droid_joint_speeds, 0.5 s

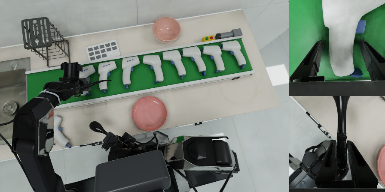R joints 77 116 -61 -9 -30 19, 178 81 113, 50 47 -73, 68 -73 -1, 15. L joints -20 127 -93 24 9 -12, 465 194 66, 39 -2 -92, -8 -100 -1, 60. Camera 148 -30 855, 24 -6 -97, -22 -97 0

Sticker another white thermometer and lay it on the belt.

[0.00, 0.00, 0.00, 0.00, 0.00, 0.00, 1.00, 0.02, -0.34, 0.29, 0.07, 0.05, -0.18, 0.43]
